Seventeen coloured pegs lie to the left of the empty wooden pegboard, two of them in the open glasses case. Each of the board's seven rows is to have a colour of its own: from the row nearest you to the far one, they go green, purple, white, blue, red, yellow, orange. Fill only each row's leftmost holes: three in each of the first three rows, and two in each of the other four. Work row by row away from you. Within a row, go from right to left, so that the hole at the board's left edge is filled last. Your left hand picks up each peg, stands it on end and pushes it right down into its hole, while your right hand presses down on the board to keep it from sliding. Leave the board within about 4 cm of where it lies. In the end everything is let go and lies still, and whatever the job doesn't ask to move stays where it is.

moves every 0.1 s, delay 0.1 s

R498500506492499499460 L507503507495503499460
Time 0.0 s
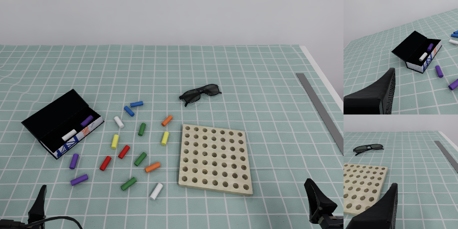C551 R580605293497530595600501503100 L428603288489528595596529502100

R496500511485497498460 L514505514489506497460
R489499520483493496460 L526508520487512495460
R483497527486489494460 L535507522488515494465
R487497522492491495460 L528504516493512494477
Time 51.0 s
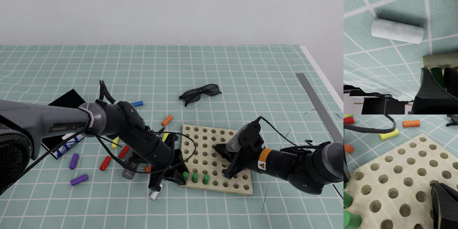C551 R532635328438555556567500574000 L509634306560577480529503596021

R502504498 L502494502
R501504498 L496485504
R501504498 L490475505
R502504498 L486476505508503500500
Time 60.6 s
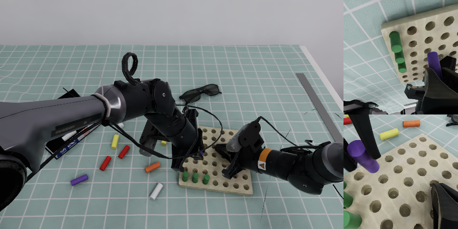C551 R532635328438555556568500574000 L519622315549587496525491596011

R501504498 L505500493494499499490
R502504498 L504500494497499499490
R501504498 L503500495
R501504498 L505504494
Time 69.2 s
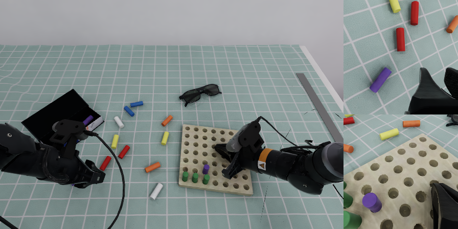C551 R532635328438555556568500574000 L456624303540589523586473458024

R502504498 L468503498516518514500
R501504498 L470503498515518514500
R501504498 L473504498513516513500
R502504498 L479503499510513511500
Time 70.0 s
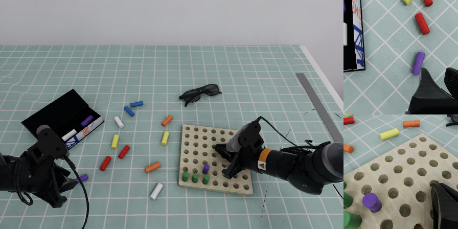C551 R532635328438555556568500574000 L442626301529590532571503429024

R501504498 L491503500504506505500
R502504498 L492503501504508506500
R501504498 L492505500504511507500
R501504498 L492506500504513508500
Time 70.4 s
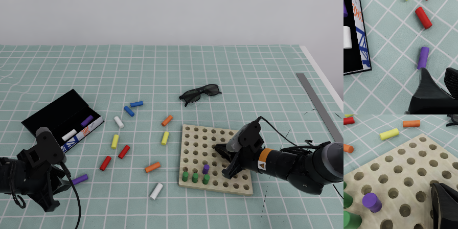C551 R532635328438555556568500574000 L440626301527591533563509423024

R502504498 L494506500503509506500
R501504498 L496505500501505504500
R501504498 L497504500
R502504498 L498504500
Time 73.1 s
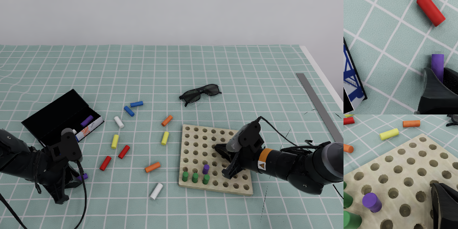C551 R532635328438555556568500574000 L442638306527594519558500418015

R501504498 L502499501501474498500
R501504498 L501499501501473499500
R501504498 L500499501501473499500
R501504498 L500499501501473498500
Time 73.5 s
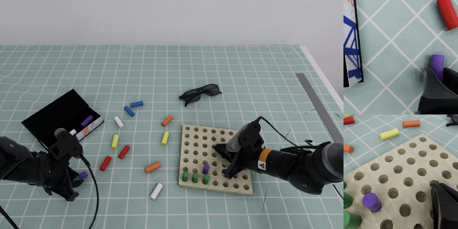C551 R532635328438555556568500574000 L442638307521594527578500438015

R501504498 L499499501501474499500
R501504498 L499499500501475499500
R501504498 L499499500501475500500
R501504498 L498499500501475500500
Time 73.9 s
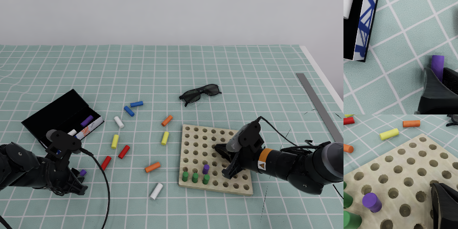C551 R532635328438555556568500574000 L442638307514594533593500462015

R501504498 L498499500502476499500
R501504498 L498499499503477499500
R501504498 L499498499511484498500
R501504498 L500496499518491497500
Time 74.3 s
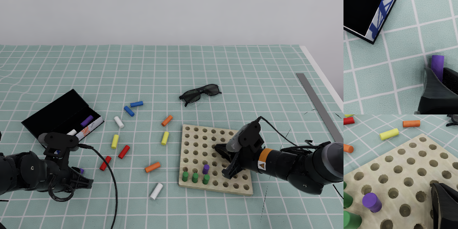C551 R532635328438555556568500574000 L441638307504592539599501486015

R501504498 L501496499523498496500
R501504498 L502495499524500496500
R501504498 L503496500525500495500
R501504498 L501496501525500496500
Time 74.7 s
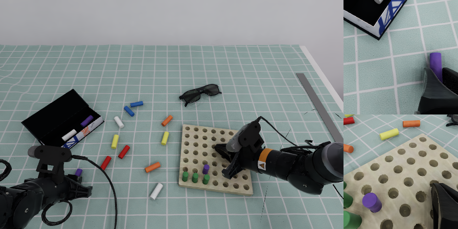C551 R532635328438555556568500574000 L441638306506579560599501488015

R501504498 L501496503518500497500
R502504498 L500496503510500498500
R501504498 L500497503504499499500
R501504498 L500498502
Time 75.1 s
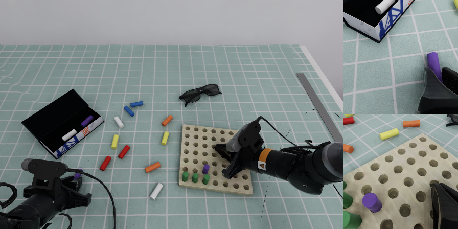C551 R532635328438555556568500574000 L441638306508570571599500488015

R502504498 L500498502
R501504498 L500498501
R501504498 L500498501
R501504498
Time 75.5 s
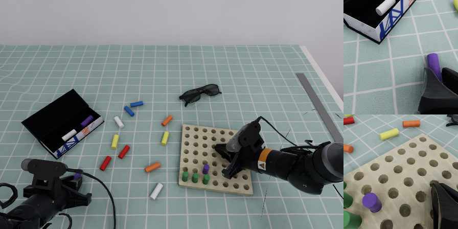C551 R532635328438555556568500574000 L441638306508569572599500489015

R501504498
R501504498
R501504498
R501504498 L501499503
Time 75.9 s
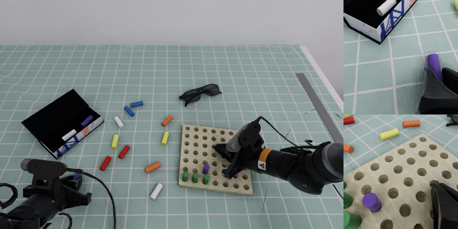C551 R532635328438555556568500574000 L441638306508569572599500489015

R501504498 L501499505
R501504498 L501499504
R502504498 L500499504
R501504498 L500500504500500500485
R501504498 L500500504500500500485
R502504498 L500499504500500500489
R501504498 L500500502500500500489
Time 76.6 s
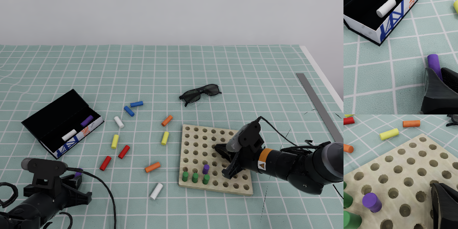C551 R532635328438555556568500574000 L441637307508569572599500489011

R501504498 L500501501499500500489
R501504498 L502493498501498497490
R501504498 L505486497502496494490
R502504498 L515482498500494487490
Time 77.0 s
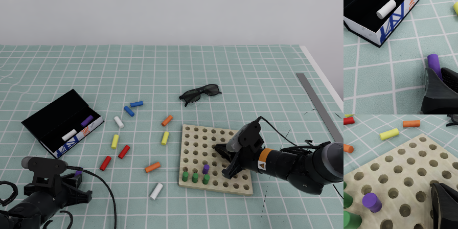C551 R532635328438555556568500574000 L442635308509568573599498490012

R501504498 L524484498496492482490
R501504498 L532486499492491479490
R502504498 L535487501491491478490
R501504498 L536488502489490479490
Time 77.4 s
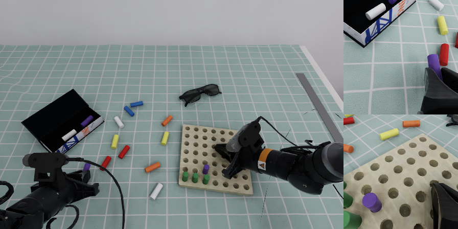C551 R532635328438555556568500574000 L451631308516570570598479498012

R501504498 L537489502487490479490
R502504498 L537490502486490480490
R501504498 L536490502485490481490
R501504498 L536491502484489483490
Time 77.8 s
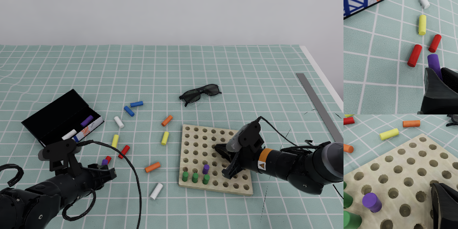C551 R532635328438555556568500574000 L463628309525574562590459512012

R502504498 L535492502483489484490
R501504498 L535494500481489485490
R501504498 L535495500481489486490
R502504498 L534496499480489486490
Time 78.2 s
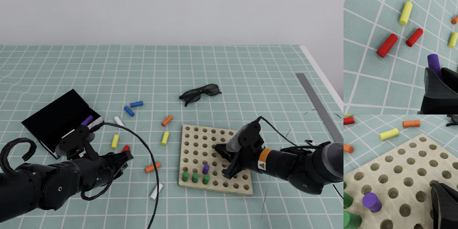C551 R532635328438555556568500574000 L474625311532580551580448531012

R501504498 L534496499480489487490
R501504498 L534496499480489488490
R502504498 L534496499479489489490
R501504498 L533497499479489490490
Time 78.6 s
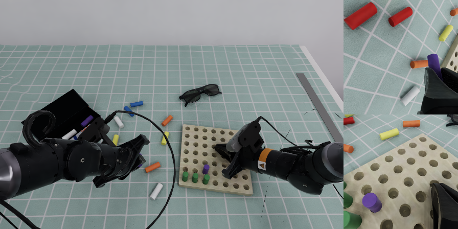C551 R532635328438555556568500574000 L485623313537584538568447551012

R501504498 L533497498478489490490
R502504498 L532497498478489491490
R501504498 L532497498478489491490
R501504498 L532497497478489492490
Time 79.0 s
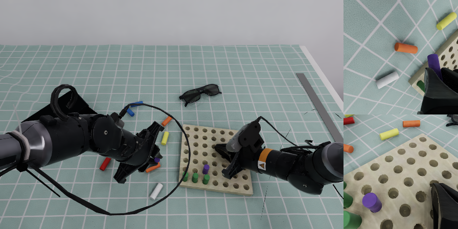C551 R532635328438555556568500574000 L494622314542587524555454570012

R502504498 L532497497477489492490
R501504498 L531497496477490493490
R501504498 L531497496476490493490
R501504498 L529498496476491494490
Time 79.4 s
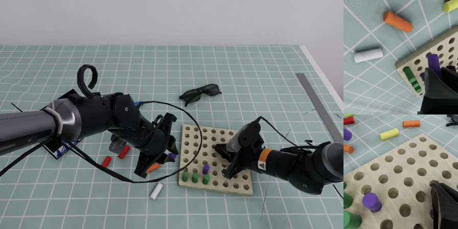C551 R532635328438555556568500574000 L504621315547588509542468585012

R501504498 L528499495476491495490
R501504498 L524501494476491496490
R501504498 L520503493475491497490
R502504498 L512502494482494498490
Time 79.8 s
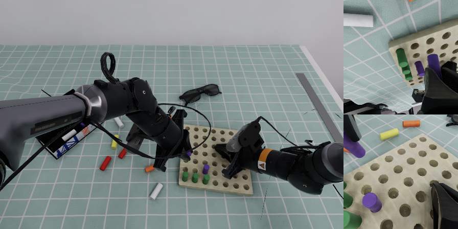C551 R532635328438555556568500574000 L512622315551585493532489594012

R501504498 L506501495490496499490
R501504498 L502499497496498499490
R502504498 L501499498
R501504498 L503503497
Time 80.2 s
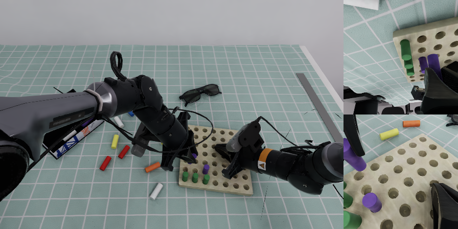C551 R532635328438555556568500574000 L514623314552584488530495595012

R501504498 L504506496
R502504498 L504509496
R501504498 L503507496
R501504498 L504507495
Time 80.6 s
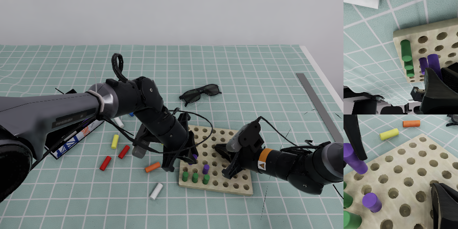C551 R532635328438555556568500574000 L514624314553584487529496596012

R502504498 L505508494
R501504498 L505509493
R501504498 L505509493
R502504498 L504506494
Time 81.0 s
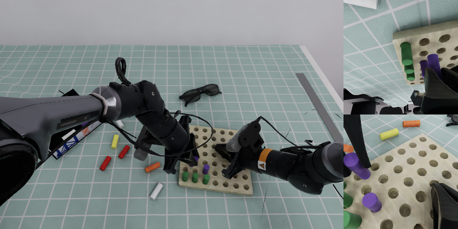C551 R532635328438555556568500574000 L515626314553584487529496596012

R501504498 L503504495
R501504498 L502502495
R502504498 L501502495
R501504498 L501502495
R501504498 L501502495
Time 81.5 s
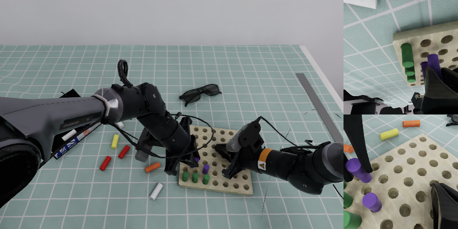C551 R532635328438555556568500574000 L516627314553584487529497596012

R502504498 L501501496
R501504498 L501500498
R501504498
R502504498
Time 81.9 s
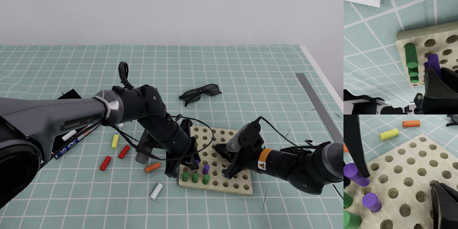C551 R532635328438555556568500574000 L516627313553584486529497596012

R501504498
R501504498 L501501498499501500490
R502504498 L501502497
R501504498 L502504497
R501504498 L502505499499500501490
R502504498 L501506499
R501504498 L501506500
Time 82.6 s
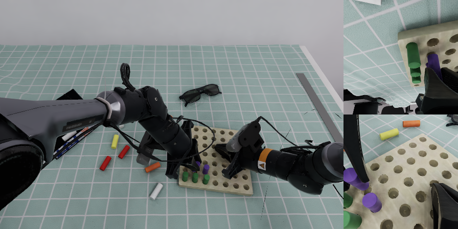C551 R532635328438555556568500574000 L517628312552584485530498595012

R501504498 L501505501
R502504498 L501504500
R502504498 L501504499499500501490
R501504498 L501505499
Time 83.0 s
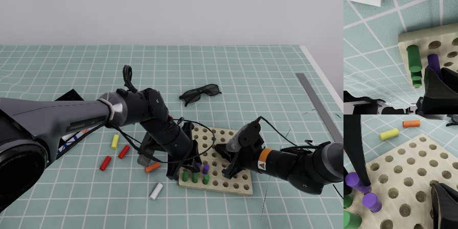C551 R532635328438555556568500574000 L517629312552584485530498595012

R502504498 L500506498
R502504498 L499508498498501502490
R501504498 L499509498498501501490
R502504498 L498510498497500500490
R502504498 L497510500496500495490
R501504498 L496507501496499490490
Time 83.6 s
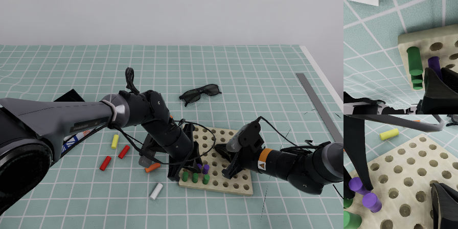C551 R532635328438555556568500574000 L518631312553583484530499595012

R501504498 L496505502494499488490
R502504498 L496504502493499489490
R501504498 L497503502495500493490
R501504498 L497502501497500496490
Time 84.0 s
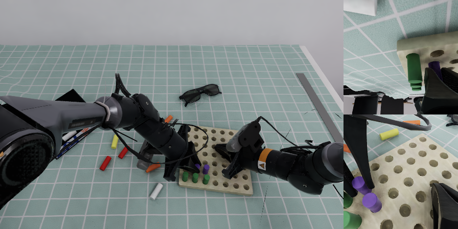C551 R532635328438555556568500574000 L517632312563575481529500596012

R502504498 L497502500
R501504498 L497503500
R501504498 L497503500
R502504498 L497503500
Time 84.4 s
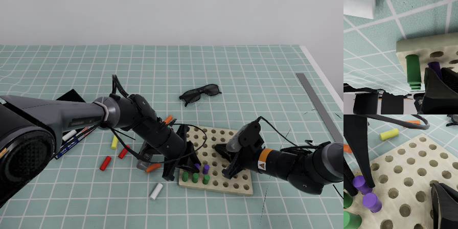C551 R532635328438555556568500574000 L517632312564574481529499596012

R501504498 L498502500
R501504498 L498502500
R502504498 L498502499
R501504498 L498502499
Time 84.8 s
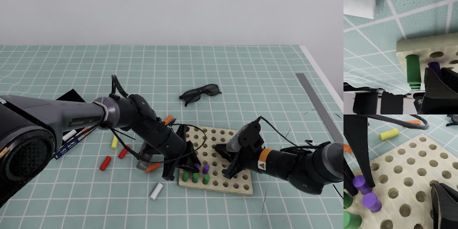C551 R532635328438555556568500574000 L517632312565573480529500596012

R501504498 L498502499499500501514
R502504498 L499502500499500501510
R501504498 L499502500500500501507
R501504498
R502504498 L500497500
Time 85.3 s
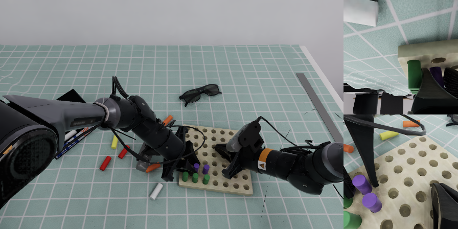C551 R532635328438555556568500574000 L516634312564574480529501596021

R501504498 L500497500
R501504498 L494487502
R502504498 L487477504
R501504498 L483477507507505500500
R501504498 L482481508512510500500
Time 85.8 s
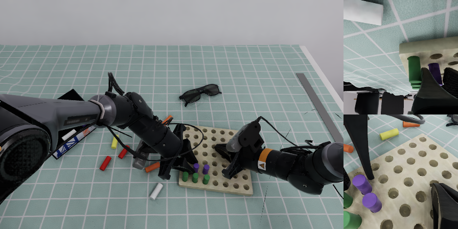C551 R532635328438555556568500574000 L513629313563575480530500595021

R502504498 L479487510517514500500
R501504498 L476489512520516500500
R501504498 L472491514521516501504
R501504498 L470492515521516502500
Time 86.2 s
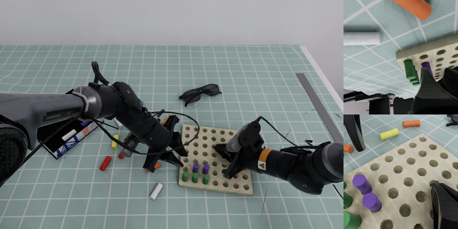C551 R532635328438555556568500574000 L505627316560579485544484588022

R501504498 L468493516520516503500
R501504498 L467493518521516503500
R501504498 L465494518521516504500
R501504498 L465494518520517505500
